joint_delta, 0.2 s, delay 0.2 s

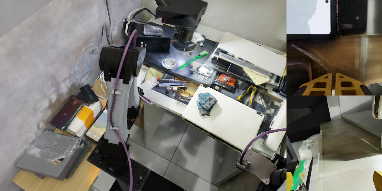R joints -33 54 47 -76 -4 -112, 127 -234 285, 14 0 -99, 97 -18 14, 93. L joints 18 123 22 28 -15 -71, 220 279 23, 19 32 -93, 98 -2 20, 0. Camera -118 2 868, 48 27 -83, 49 -87 0

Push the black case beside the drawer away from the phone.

R500500500500500500501 L505497498411465513500
